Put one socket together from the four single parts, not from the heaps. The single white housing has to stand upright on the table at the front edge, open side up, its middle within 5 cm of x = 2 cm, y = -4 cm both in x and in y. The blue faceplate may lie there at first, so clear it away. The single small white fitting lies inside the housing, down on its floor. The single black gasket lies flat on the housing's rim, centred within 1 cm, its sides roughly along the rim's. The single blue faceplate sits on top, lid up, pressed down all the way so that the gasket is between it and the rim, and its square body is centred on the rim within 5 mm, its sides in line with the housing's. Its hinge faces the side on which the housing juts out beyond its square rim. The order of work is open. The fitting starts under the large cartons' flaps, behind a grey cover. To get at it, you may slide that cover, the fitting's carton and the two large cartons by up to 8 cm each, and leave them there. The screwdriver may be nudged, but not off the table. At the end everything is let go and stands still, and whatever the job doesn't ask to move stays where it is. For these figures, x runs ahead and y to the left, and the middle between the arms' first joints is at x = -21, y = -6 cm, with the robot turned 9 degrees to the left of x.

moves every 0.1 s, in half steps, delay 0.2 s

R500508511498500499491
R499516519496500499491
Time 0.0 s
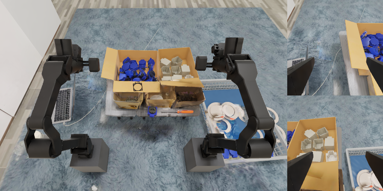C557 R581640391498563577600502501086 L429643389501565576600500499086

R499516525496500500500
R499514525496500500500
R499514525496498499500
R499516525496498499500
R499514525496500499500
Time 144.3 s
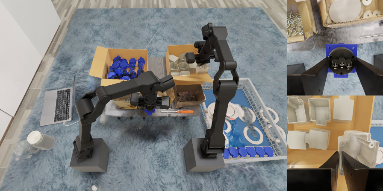C557 R581671414498598517600500508003 L508681347501599513599501486038

R497470497510500502500 L485488494504508500500
R498470495510500502500 L483488494504510500500
R499468497511500500500 L482486496505510498500
R497470497508500501500 L484486496505510498500
R497470497508500501500 L484486496504510500500
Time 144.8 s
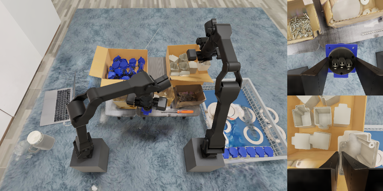C557 R581663414498597525600500508003 L504678345504599516598500478038

R497470497510500502500 L485486494504510500500
R499476497508500501500 L487490495503508499500
R480472478506488500500 L469478491508518496500
R463460456506476500500 L450462486515528495500
R462470458504476501500 L456464486515526495500
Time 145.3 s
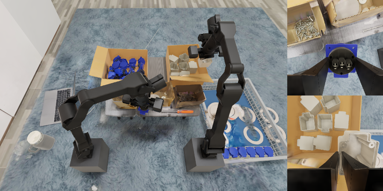C557 R580657413497595531600500509003 L499675344507598520595499469038

R472486471502482501500 L475476493508516496500
R480496478500488500500 L483486494505510498500
R480496478500488500500 L481486495505510498500
R480492480500488500500 L481486493505512498500
R479496477500488500500 L482486496505512498500
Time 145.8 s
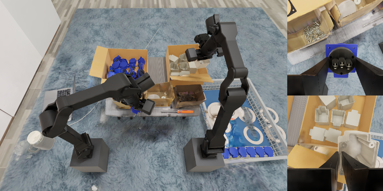C557 R572652404490594533597501526003 L491668342515595526588499453038

R482496480500490500500 L484488496504508500500
R482498480500490500500 L487488495504508500500
R482498480500488500500 L487488495505510498500
R480498478500486500500 L485488494505512498500
R478496479500488500500 L485488494507512498500
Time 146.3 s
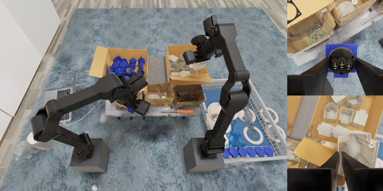C557 R568651400488594532594501534003 L487665341519594528585499447038

R479498477500488500500 L486488493507510498500
R478498479500488500500 L488488493505510498500
R485498484500490500500 L491490497503508499500
R482500485498488499500 L494490493502504494500
R480502480498486499500 L495488492502500490500
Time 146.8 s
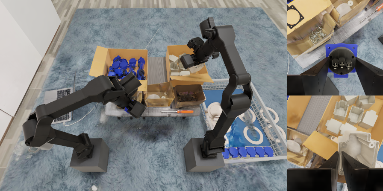C557 R563650395485594530590501544003 L484662339523592530579500439038

R477504477498486499500 L495488490502498488500
R478502479498486499500 L495488492502498488500
R478504479497486497500 L495488492500498487500
R485502484499488497500 L496490492499498491500
R482502485499488497500 L501494492499496491500
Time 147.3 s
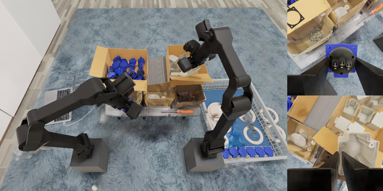C557 R557651390482595526584501555003 L482659337532589532580493440038

R481504482498488499500 L503494491500496487500
R477506481498486499500 L505494491501494485500
R480506480499486497500 L506492489501494485500
R477506481499484497500 L506492489500494487500
R482504485500488500500 L503494492500496489500
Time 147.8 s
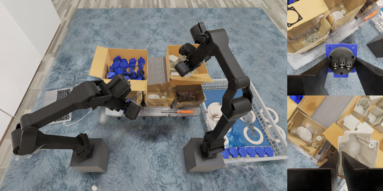C557 R552652385481595523577500564003 L484658335540585534581485443038

R484506486498490499500 L503496492500498489500
R481506482499488497500 L505494491499496487500
R477506481499486497500 L506494489497496486500
R478506479499486497500 L506492489497496486500
R478506479498486499500 L506492489499498487500
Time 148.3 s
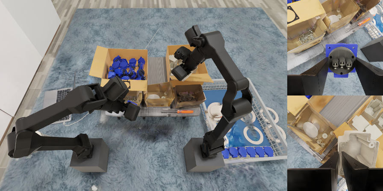C557 R547653381480596519570500572003 L485657333547581534581475447038

R484504486498488499500 L505494493498498489500
R484506486499488497500 L505496493498498489500
R481504482499488497500 L505494491498496489500
R478508479498486499500 L506492489497496486500
R479506482498486499500 L504492489497496486500
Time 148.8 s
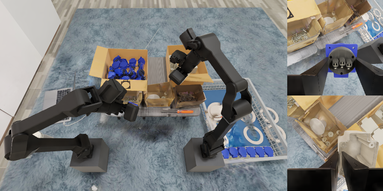C557 R542654377479596516562500579003 L487655330555577534579466449038

R477508481497486497500 L505492491497496486500
R482502485499488497500 L505494491498498489500
R483504483498488499500 L503496492498498489500
R483506483498488499500 L503494491498498489500
R477508481499486497500 L506492489497498486500
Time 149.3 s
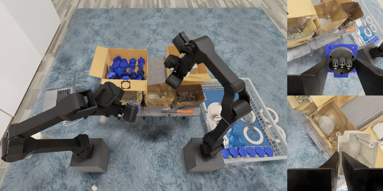C557 R538656373479597513554501584003 L488654328561572534577458451038

R477506481499486497500 L506492489495498485500
R477506481499484497500 L506492489495498485500
R484506486498488499500 L505494493497498490500
R485506484498490499500 L505496491497500490500
R481506482499488497500 L503496491496500488500
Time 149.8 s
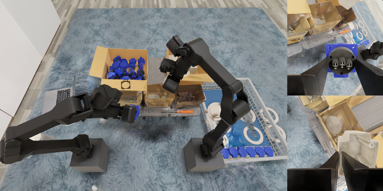C557 R532657368479597508542501591003 L490652326569565533572447455038

R478506479499486497500 L503494491495498485500
R477508481499486497500 L506492489495498485500
R477508481499486497500 L506492489496500488500
R483506483499488497500 L503494492495500490500
R483506483499490497500 L505494493495500490500
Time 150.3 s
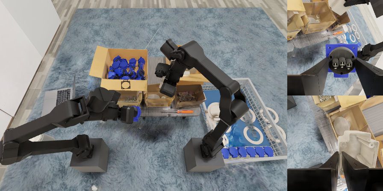C557 R527659364480598505533502594003 L491650324575559531566439457038

R481508482499490497500 L505494491496500488500
R478510479498488495500 L504494489496500488500
R479510482500488496500 L503496491493500489500
R481508482500488496500 L505494493493500489500
R480508480500488496500 L505494491496500488500
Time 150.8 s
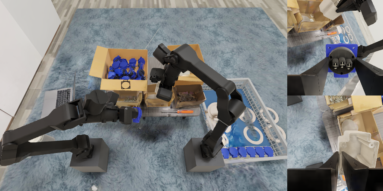C557 R523660359482598502524502597003 L492649322580553529560431460038

R484506486500490496500 L503494492497500490500
R483504487499490497500 L502496494496500492500
R482506485499490497500 L505494493495500492500
R479506482501488496500 L505492491493500489500
R478508479500488496500 L503494491494500487500
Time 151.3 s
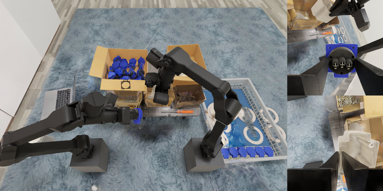C557 R518662355485599500515502599003 L493647320584547527554425463038

R479508482500488496500 L503494491496500488500
R479508482500488496500 L505494491495502490500
R486506486499492497500 L503494492495502492500
R487514489499494497500 L502492494495500490500
R488520491499494497500 L506492489494502487500
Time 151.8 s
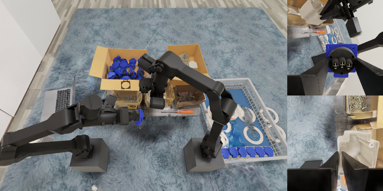C557 R513664351489599499505502600003 L494646318588540524547418466038

R487524489499492497500 L506494489492502486500
R487526489501492498500 L506492489492502486500
R487524489501492496500 L504492489492502486500
R492526493 L504492489492502486500
R498528499 L503492491493502489500
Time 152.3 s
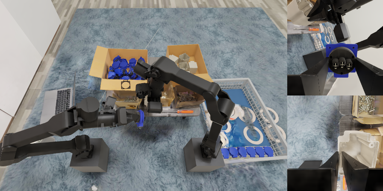C557 R510669348491600498499502600003 L496644315592532521537412471038

R500532500 L505494491493504491500
R501530503 L503494491493504489500
R501530503 L503492491493502489500
R500530500 L505494491493502489500
R500522500 L504494495495502492500
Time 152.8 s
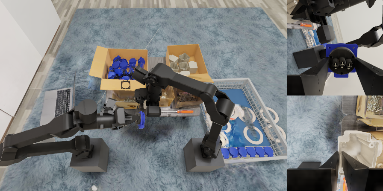C557 R510678348491600498498502600003 L497642312596523517527407476038

R500520500 L502494494495502492500
R501524503 L503492491493502489500
R501530503 L504492489493504489500
R500528504 L503492491493504489500
R499526502 L503494491493504489500
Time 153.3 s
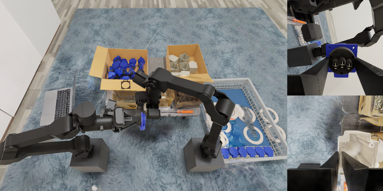C557 R510684348491600498498502600003 L498640310598516514518404481038

R501524503 L505494493493502491500
R499514502 L502496494496502494500
R501512503 L501496496496502494500
R501514503 L503496492494502493500
R501518503 L503494492495504492500
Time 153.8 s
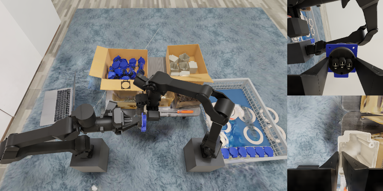C557 R510688349491600498498502600003 L498639309599511511512402485038

R499516504 L503494492495504492500
R501514503 L504494495495502492500
R501514503 L503494492496502494500
R502512501 L502496494495502496500
R499510502 L501496496498502495500
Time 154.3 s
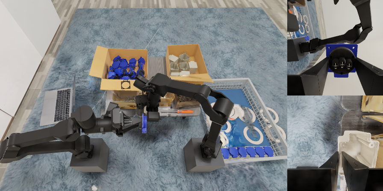C557 R510691349491600498498502600003 L499637307600505509505401490038

R501510503 L501498496498502495500
R502510501 L501498496497502497500
R500506500 L502496494496504494500
L503494492495504492500
L503494491495504492500
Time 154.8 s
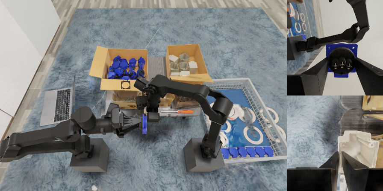C557 R510694350491600498498502600003 L500637306600500506501400493038

L503494492494504493500
L505496493492504493500
L505496493493502491500
L503494491495504492500
L502496494496502494500
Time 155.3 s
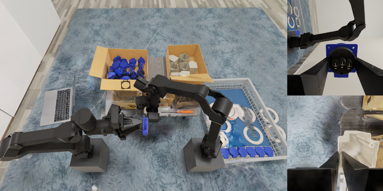C557 R510694350491600498498502600003 L500635304600494503494400498038

hold
hold
hold
hold
hold
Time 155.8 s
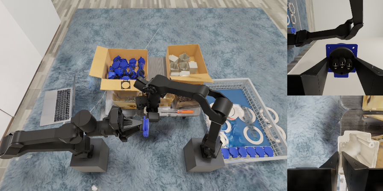C557 R510694350491600498498502600003 L501635303600491503491400500038

R503504499
R500508500
R500508500
R500508500
R503508499
R503508499
R500508500
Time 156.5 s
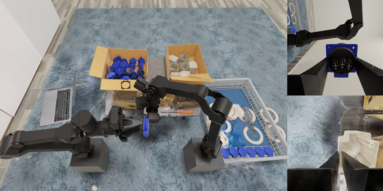C557 R510696350491600498498502600003 L501635303600491503491400500038

R500508500
R503508499
R500508500
R500510500
R501510498
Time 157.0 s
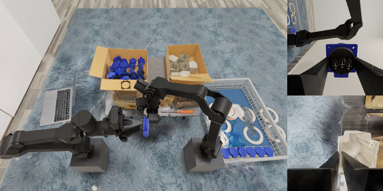C557 R510697350491600498498502600003 L501635303600491503491400500038

R503508499
R501510498
R500500500
R500500500
hold
